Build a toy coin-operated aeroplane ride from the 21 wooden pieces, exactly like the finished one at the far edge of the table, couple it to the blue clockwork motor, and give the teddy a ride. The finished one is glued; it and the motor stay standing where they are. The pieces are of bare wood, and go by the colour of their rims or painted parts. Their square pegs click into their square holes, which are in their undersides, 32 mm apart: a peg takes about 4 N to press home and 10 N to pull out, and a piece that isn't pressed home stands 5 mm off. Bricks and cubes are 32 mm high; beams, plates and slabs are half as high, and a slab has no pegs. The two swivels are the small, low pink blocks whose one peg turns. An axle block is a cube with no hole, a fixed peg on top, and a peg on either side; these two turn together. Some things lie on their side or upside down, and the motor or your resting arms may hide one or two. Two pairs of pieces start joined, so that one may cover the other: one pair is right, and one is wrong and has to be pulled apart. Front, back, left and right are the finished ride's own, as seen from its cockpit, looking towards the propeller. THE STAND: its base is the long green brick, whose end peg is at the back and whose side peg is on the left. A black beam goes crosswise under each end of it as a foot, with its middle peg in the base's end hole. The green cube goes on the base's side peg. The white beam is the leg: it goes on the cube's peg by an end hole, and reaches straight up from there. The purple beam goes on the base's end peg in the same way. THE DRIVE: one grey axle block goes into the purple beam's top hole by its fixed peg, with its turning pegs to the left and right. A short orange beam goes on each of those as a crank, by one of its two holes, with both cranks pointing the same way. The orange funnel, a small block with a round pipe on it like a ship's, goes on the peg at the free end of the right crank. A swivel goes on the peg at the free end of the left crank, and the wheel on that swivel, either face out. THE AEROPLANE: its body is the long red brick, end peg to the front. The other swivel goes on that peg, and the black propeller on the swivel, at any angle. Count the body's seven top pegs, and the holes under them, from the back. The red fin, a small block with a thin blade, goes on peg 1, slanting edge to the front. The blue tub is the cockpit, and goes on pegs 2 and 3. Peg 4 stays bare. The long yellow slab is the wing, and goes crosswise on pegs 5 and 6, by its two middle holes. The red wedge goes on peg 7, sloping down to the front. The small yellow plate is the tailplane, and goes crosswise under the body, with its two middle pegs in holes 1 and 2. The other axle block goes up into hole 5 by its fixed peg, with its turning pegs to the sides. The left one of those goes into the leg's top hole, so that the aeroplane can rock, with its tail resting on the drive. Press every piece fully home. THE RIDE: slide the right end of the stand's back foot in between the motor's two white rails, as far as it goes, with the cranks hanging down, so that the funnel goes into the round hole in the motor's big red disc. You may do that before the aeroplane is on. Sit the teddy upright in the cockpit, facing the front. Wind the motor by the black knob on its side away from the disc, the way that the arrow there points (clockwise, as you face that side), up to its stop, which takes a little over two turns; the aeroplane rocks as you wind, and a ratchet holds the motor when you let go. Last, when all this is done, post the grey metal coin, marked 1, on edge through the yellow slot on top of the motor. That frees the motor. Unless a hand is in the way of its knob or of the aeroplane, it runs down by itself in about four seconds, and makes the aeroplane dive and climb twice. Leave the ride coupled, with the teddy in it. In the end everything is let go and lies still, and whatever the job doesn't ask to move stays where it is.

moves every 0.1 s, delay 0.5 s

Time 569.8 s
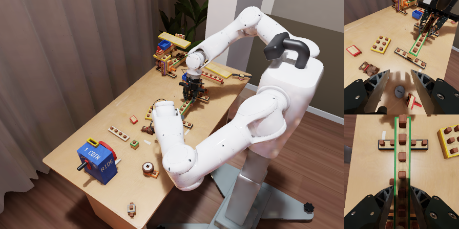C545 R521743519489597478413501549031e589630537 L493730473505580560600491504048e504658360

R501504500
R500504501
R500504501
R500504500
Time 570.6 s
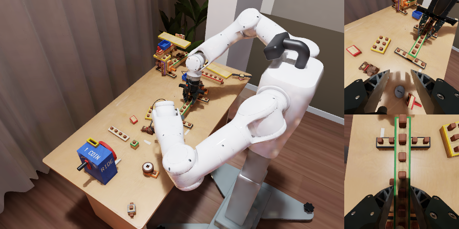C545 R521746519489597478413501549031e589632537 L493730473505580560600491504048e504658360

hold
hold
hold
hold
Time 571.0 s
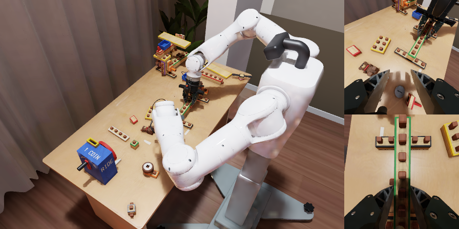C545 R521746519489597478413501549031e588633537 L493730473505580560600491504048e504658360

hold
R500498500
R499496499
R500495500
R501496501501500499490
R501498501
R501500500
hold
R501502500
R501503500
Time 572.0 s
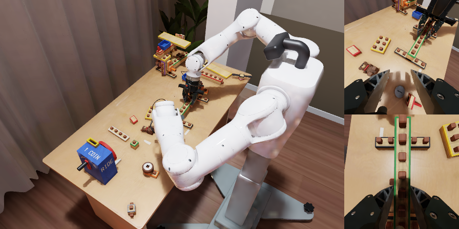C545 R520746519489597478413501549031e588632537 L493730473505580560600491504048e504658360

R501503500
R500503500
R500503500
R500502500
hold
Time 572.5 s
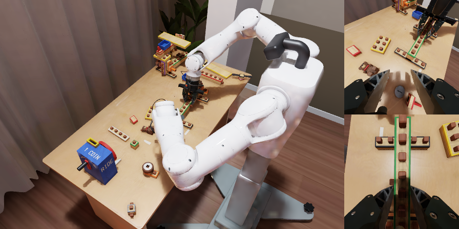C545 R520746520489597479413501549031e588632537 L493730473505580560600491504048e504658360

hold
hold
R500498500
R500496500
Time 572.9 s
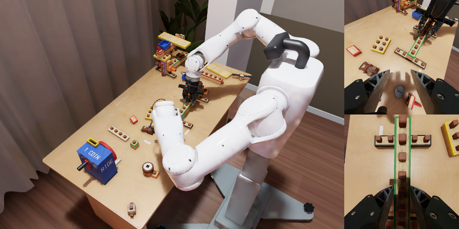C545 R520747520490597479413502549031e588633536 L493730473505580560600491504048e504658360

R500493500
R500491500
R500493500
R500497500
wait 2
R501495499
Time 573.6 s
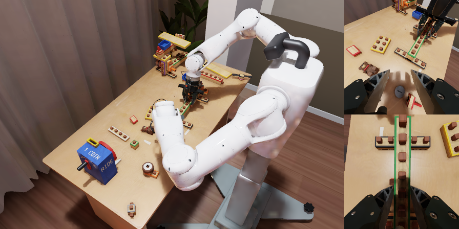C545 R520745519490597479413501549031e588632536 L493730473505580560600491504048e504658360

R501491499
R500492499
R499496500
hold
hold
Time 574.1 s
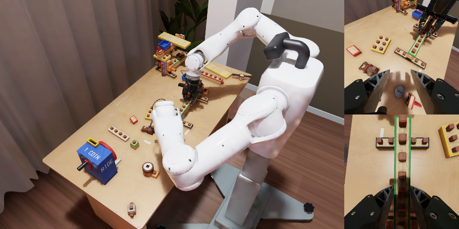C545 R520744520490597479413501549031e588631537 L493730473505580560600491504048e504658360

R501503500
R502506500501500499490
R502505500
R500504500
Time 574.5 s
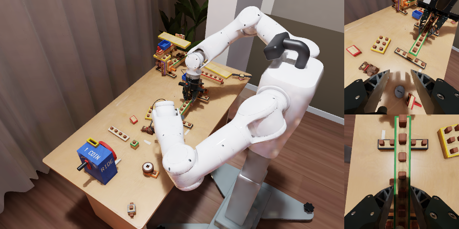C545 R521742519490597479413501549031e589630537 L493730473505580560600491504048e504658360

R500504501
R500505501
R500504501
R500503501
R500503500
R499503500
